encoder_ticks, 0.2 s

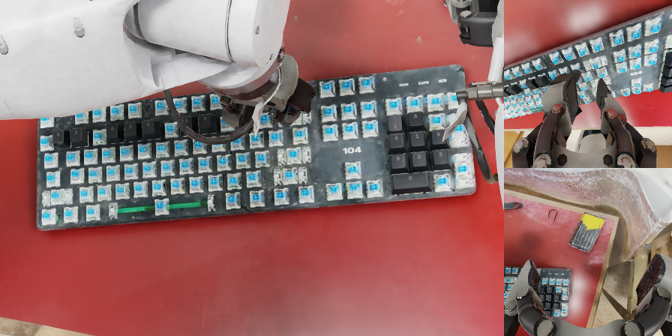R joints -88 -79 92 -126 -77 -3 63, 463 -242 194, 81 12 -57, 16 -99 2, 121. L joints 17 -85 0 -73 9 56 -70, 388 -22 64, 3 2 -100, -20 -98 -2, 18. Camera 112 -205 848, 26 24 -94, 10 -97 -22
1047,1154,3092,618,1167,2012,2768,121,2238,1086,2045,1216,2147,2683,1255,18

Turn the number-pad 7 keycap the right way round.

1047,1154,3092,618,1167,2012,2768,121,2323,990,1916,1309,2367,2700,1132,17
